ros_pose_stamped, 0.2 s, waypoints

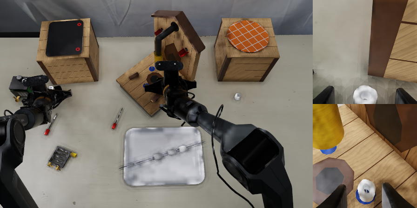R 476 -28 92, 74 7 -66, 9 -100 -1, 30. L 481 399 18, 75 17 -64, 22 -97 0, 50. Camera 4 6 852, 45 0 -89, 0 -100 -1
right_pose: {position: {x: 0.4759, y: -0.0283, z: 0.0918}, orientation: {x: -0.911, y: -0.038, z: -0.409, w: 0.024}}
right_gripper: {position: 0.0302}
left_pose: {position: {x: 0.4808, y: 0.3990, z: 0.0176}, orientation: {x: -0.899, y: -0.101, z: -0.424, w: 0.049}}
left_gripper: {position: 0.0498}

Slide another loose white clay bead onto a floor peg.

right_pose: {position: {x: 0.4572, y: -0.0665, z: 0.0960}, orientation: {x: -0.926, y: -0.033, z: -0.375, w: 0.031}}
right_gripper: {position: 0.0389}
left_pose: {position: {x: 0.4836, y: 0.3989, z: 0.0203}, orientation: {x: -0.895, y: -0.101, z: -0.432, w: 0.048}}
left_gripper: {position: 0.0451}
